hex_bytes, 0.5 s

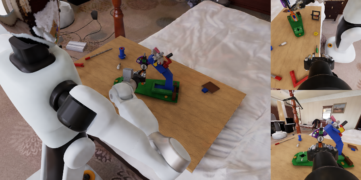R 45 766 931, 35 30 88, 93 -7 -35, 20. L -351 836 963, 42 86 -29, -57 0 -82, 31. Camera 1003, 0 70 72, 100 0 0

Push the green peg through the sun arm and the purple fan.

7FC7F07EC81C79082BFFF800800800800800800B31
